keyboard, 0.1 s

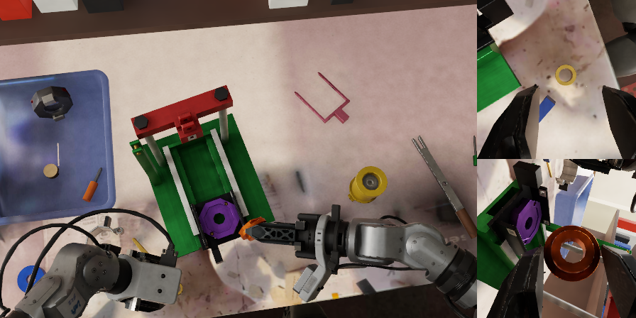R 30 782 113, -92 37 14, -39 -91 -14, 44. L -116 846 36, 49 87 -10, -18 -1 -98, 48. Camera 899, 0 96 27, 100 0 0

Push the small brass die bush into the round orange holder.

R> a1 r4 w4 i5 q2 j3 x43 L> x1
